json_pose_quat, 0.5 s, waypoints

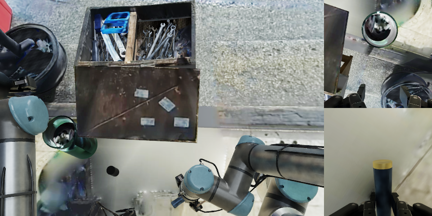R 67 19 19, -5 19 -98, -97 -25 0, 30. L 463 376 408, 34 -2 -94, 7 100 0, 61. Camera 4 -7 1064, 38 1 -93, -28 -95 -13
{"right": {"position": [0.067, 0.019, 0.019], "rotation": [0.059, -0.787, 0.609, 0.079], "gripper": 0.030}, "left": {"position": [0.463, 0.376, 0.408], "rotation": [0.174, 0.036, 0.984, -0.004], "gripper": 0.061}}

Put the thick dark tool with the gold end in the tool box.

{"right": {"position": [0.155, 0.054, 0.186], "rotation": [0.079, -0.625, 0.774, 0.067], "gripper": 0.000}, "left": {"rotation": [0.174, 0.037, 0.984, -0.004], "gripper": 0.062}}
